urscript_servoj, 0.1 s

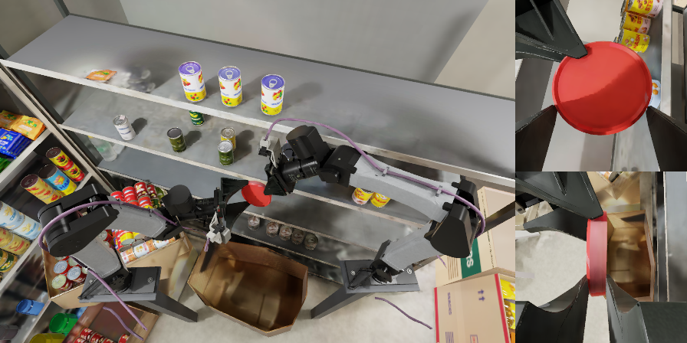R joints 52 84 73 -30 -22 -1, 197 -49 528, 14 78 -61, 91 -34 -24, 16. L joints -56 95 28 69 30 74, 199 13 492, 9 -100 2, -25 -4 -97, 87. Camera -187 -7 1199, 55 -2 -83, -3 -100 0
servoj([0.9020, 1.4720, 1.2713, -0.5186, -0.3859, -0.0185]) # right
rq_move(208) # right
servoj([-0.9690, 1.6569, 0.4824, 1.1963, 0.5155, 1.2969]) # left
rq_move(0) # left

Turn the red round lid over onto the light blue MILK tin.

servoj([0.8991, 1.4637, 1.2715, -0.5239, -0.3826, -0.0255]) # right
rq_move(255) # right
servoj([-0.9364, 1.6237, 0.4343, 1.2223, 0.5497, 1.2942]) # left
